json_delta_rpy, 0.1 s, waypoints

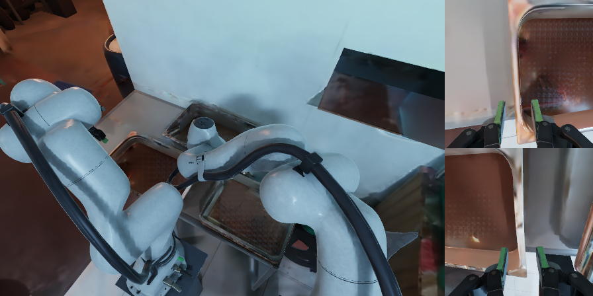R 320 337 156, -12 17 -98, 0 -98 -17, 41. L 292 841 158, 18 -18 -97, -1 -98 18, 38. Camera -90 -27 1066, 53 28 -80, 46 -89 0

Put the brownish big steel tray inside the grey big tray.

{"right": {"position": {"x": -0.2, "y": 0.2, "z": 0.8}, "rotation": {"roll": 0.4, "pitch": 0.1, "yaw": -0.1}}, "left": {"position": {"x": -6.8, "y": 1.1, "z": -3.9}, "rotation": {"roll": -0.1, "pitch": 0.8, "yaw": 0.6}}}
